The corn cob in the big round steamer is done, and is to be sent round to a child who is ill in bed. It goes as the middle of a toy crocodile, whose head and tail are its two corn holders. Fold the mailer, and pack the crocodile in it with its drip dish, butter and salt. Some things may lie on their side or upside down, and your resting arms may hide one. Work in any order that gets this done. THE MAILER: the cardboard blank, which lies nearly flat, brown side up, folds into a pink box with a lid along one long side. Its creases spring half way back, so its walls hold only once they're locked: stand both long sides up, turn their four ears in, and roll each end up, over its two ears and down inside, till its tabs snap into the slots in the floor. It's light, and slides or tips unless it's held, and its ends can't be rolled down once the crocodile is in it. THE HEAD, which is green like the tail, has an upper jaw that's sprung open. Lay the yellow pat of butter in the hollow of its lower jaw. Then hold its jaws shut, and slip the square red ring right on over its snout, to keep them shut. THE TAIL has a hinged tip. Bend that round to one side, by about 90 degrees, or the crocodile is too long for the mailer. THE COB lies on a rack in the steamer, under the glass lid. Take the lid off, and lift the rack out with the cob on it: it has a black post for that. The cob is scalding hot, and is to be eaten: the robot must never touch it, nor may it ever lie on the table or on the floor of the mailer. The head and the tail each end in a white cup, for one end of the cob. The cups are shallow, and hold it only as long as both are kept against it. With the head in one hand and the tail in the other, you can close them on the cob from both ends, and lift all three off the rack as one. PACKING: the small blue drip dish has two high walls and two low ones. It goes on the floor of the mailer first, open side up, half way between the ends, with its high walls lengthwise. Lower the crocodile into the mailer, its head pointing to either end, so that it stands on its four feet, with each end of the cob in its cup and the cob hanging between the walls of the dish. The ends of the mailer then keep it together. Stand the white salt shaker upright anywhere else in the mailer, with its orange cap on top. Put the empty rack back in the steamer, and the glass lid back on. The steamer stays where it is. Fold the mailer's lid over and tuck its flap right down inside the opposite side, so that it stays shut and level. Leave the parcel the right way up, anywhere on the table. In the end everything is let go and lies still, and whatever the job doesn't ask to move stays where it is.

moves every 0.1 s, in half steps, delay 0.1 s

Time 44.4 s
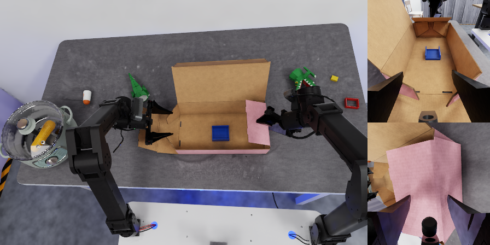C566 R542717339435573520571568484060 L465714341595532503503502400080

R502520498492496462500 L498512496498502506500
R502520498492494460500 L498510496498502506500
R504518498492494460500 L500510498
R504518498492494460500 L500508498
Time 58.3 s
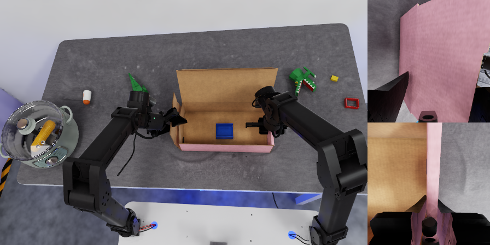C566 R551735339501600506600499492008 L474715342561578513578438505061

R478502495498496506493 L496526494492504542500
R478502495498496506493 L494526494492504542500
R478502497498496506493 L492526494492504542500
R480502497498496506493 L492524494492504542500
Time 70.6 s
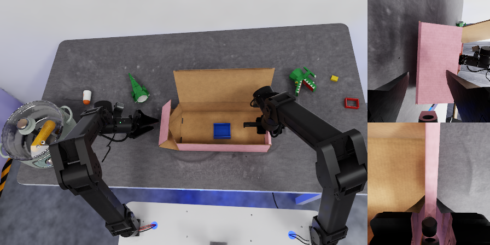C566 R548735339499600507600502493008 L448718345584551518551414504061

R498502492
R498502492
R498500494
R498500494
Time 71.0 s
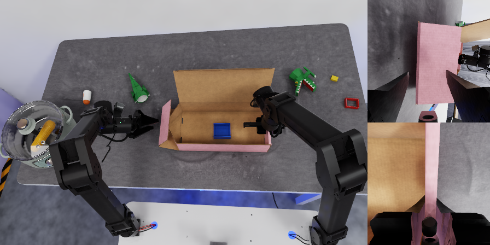C566 R548735339499600507600502493008 L448718345584551518551414503061

R498500494
R498502492
R498502492
R498500494
R498500494
R498502494
R498502494 L512506501500500498500
R498500494 L526514501500500496500
R498500494 L534516502
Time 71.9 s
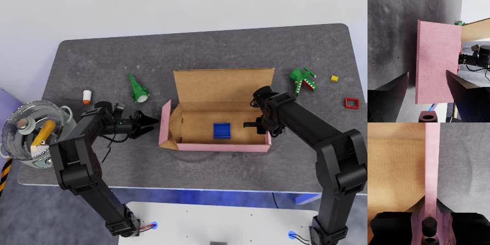C566 R548735339499600507600502493008 L450719345585550517550413503061

R498500494 L534514504502498496500
R498502494 L530508504
R498502494 L530508504
R498500494 L528494505502500492500
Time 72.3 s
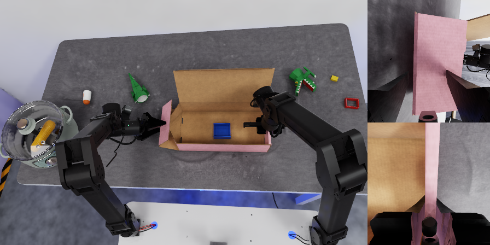C566 R548735339499600507600502493008 L456721344586548518548412503061

R498500494 L530484502503500484500
R498502494 L530478500501500486500
R498500496 L534478500502500492500
R498500494 L538478500502502494500
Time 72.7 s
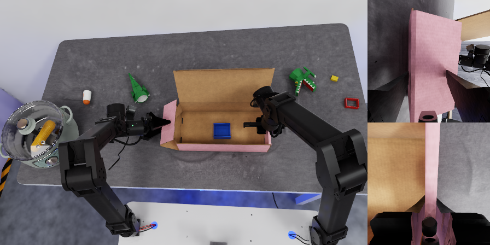C566 R548735339499600507600502493008 L460719344589542519543410502061

R498500494 L538480500
R498502494 L538486500498500508500
R498502494 L536490500495500520500
R498500494 L532496500494498530500
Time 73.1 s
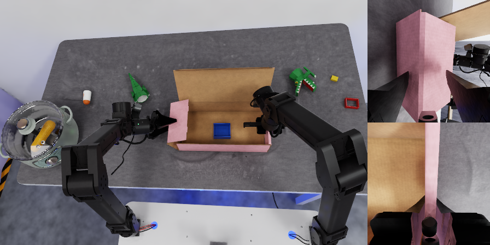C566 R548735339499600507600502493008 L467716344587545519546411502061

R498500494 L528498503492498534500
R498502494 L524502501492500536500
R498502494 L520504501492502536500
R498500494 L518506501492504538500
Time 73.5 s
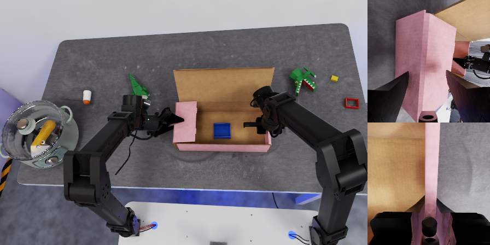C566 R548735339499600507600502493008 L471717344575565516565424505060

R498500494 L520506499492504538500
R498500494 L516506499496506538500
R498502494 L510508499496508536500
R498502494 L508508500496508534500
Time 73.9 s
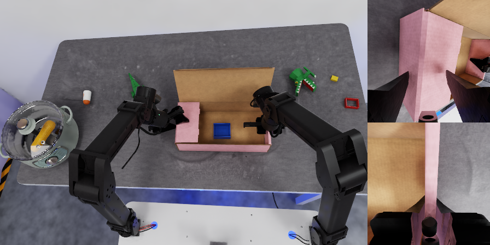C566 R548735339499600507600502493008 L474718344556582511582443505060

R498500494 L506508498498508534500
R498500494 L506508500498508536500
R498502494 L504510500498508536500
R498502494 L502514498500508538500
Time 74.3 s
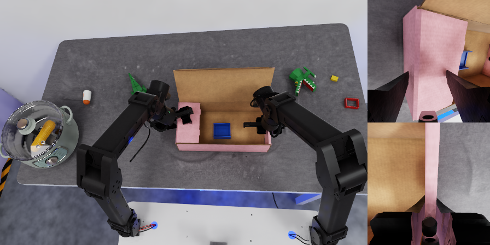C566 R548735339499600507600502493008 L476720344538592506592462501060

R498500494 L500514498500508538500
R498500494 L500516498500508538500
R498502494 L498516498502506538500
R498502494 L498516500502506538500
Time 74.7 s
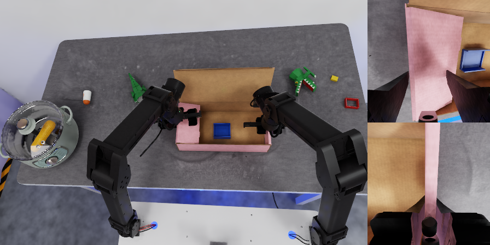C566 R548735339499600507600502493008 L476722343516599504599484495060

R498500494 L498514500502506538500
R498500494 L498510500501502524500
R498502494 L498504500501500512500
R498502494
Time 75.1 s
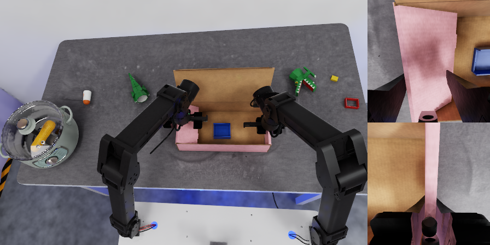C566 R548735339499600507600502493008 L476724343498600505599502490060

R498500494
R498500494
R498502494
R498502494
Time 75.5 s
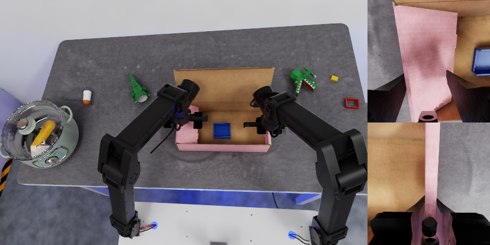C566 R548735339499600507600502493008 L476724343498600504599503490060

R498500494
R498500494
R498502494
R498500494
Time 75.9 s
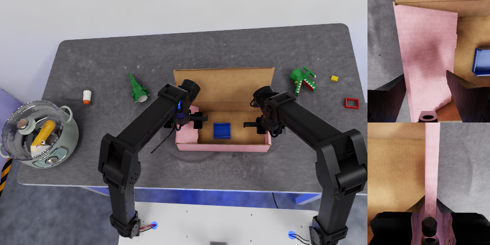C566 R548735339499600507600502493008 L476725343497600504599503491060

R498500494
R498502494
R498502494 L490512503500500500465
R498500494 L480526503500500500465
R498500494 L492522502500500496478
R498502494 L500518500500502492495
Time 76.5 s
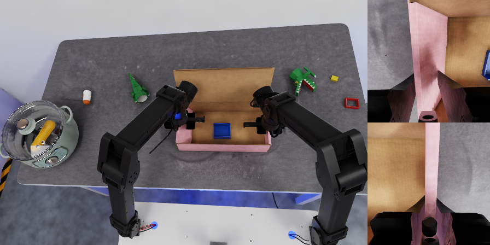C566 R548735339499600507600502493008 L472728343494600504599507492027

R498502494 L498520500500502494500
R498500494 L494520500500502494500
R498502494 L496512500
R498502494 L496512500
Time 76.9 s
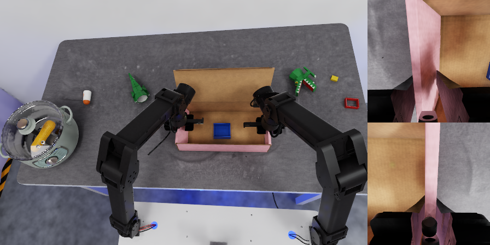C566 R548735339499600507600502493008 L472731343497600504600504492027

R498500494 L494512500
R498500494 L494514500
R498502494 L494516500
R498500494 L492518500
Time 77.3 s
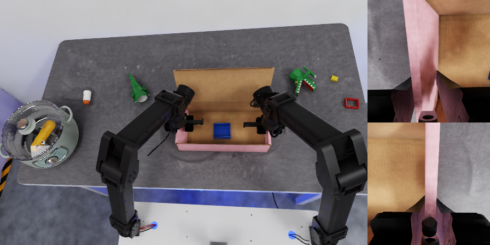C566 R548735339499600507600502493008 L472733343498600505600503491027

R498500494 L492514500
R498500494 L492506498
R498502494 L494502498
R498500496 L492502498
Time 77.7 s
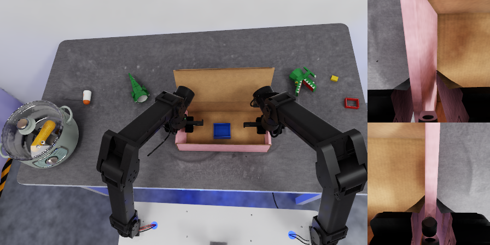C566 R548735339499600507600502493008 L472734343498600505600503491027

R498500496 L492502498
R498502494 L494502498
R498502496 L494502498
R498500496 L492502498
R498500494 L494500500
R498502494 L494502498
R498500496 L494502498
R498500496 L494500500
R498502494 L492500500
R498502496 L494500498
R498500496 L492502500500500502473
R498500496 L490504501500500502473
R498502494 L496504500500502498485
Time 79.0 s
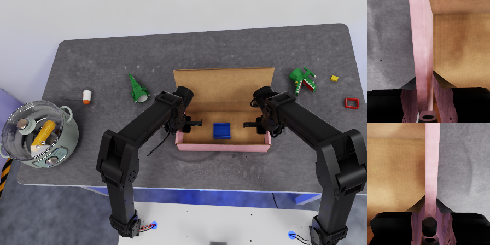C566 R548735339498600507600502492008 L469735343495600505600505492008

R498500496 L500506500500502496492
R498500496 L500506500500502496492
R498500496 L500504500500502498492
R498502496 L502506500
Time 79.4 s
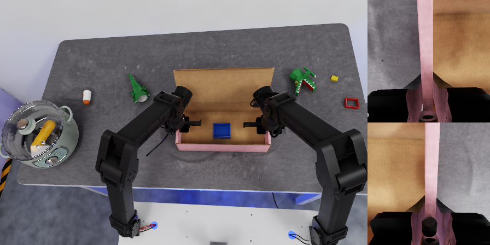C566 R548735339498600507600502492008 L469735343496600505600504492008

R498502496 L500506500
R498500496 L500506500
R498500496 L500506500
R498502496 L500504500
R498502496 L502506500
R498500496 L502504500
R498500496 L500504500
R498502496 L502504500
R498500496 L502504500
R498500496 L500504500
R498502496 L500504500
R498502496 L502504500
R498500496498498502523 L502504500500502498522
R498500496498498502523 L500504500500502498522
R502500500500500498517 L500504500500502498516
R513494511506502494500
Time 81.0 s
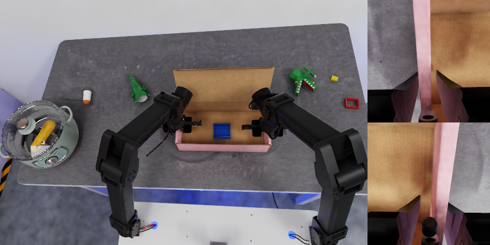C566 R546736337495600502600505495030 L470736343497600505600504491028

R515494513506504494500
R513494513508502494500
R515494513508502494500
R513448513508502494500 L500454500
